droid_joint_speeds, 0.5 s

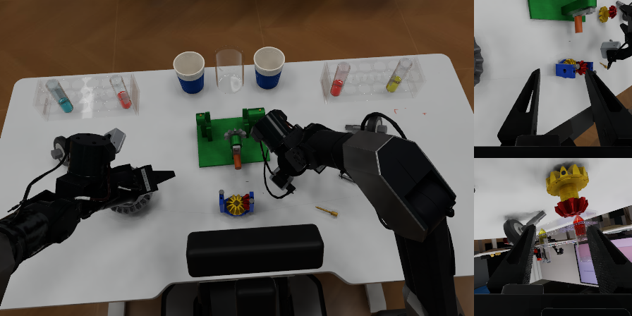R joints 38 123 -82 30 -45 -99, 396 -179 67, 57 -42 -70, 72 67 18, 50. L joints -21 88 -44 -1 -24 -36, 295 149 145, 45 -61 -65, -9 -76 64, 42. Camera -31 16 819, 47 -2 -88, -7 -100 -1

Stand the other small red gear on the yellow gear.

[0.06, 0.12, -0.13, 0.09, -0.17, -0.23, 0.47, 0.25, -0.25, 0.32, -0.16, 0.17, 1.50, 0.57]
